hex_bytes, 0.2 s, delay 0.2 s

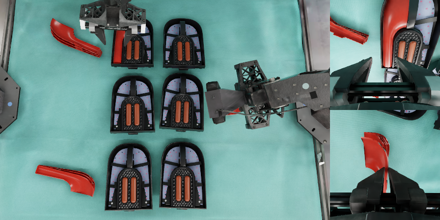R 203 715 206, -5 97 25, -20 -25 95, 4. L -122 702 351, -11 97 -20, 99 11 0, 46. Camera 791, 1 97 23, 100 -1 0

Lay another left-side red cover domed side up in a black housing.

7F3802805800800800FFF7FB7F98078008008004E2
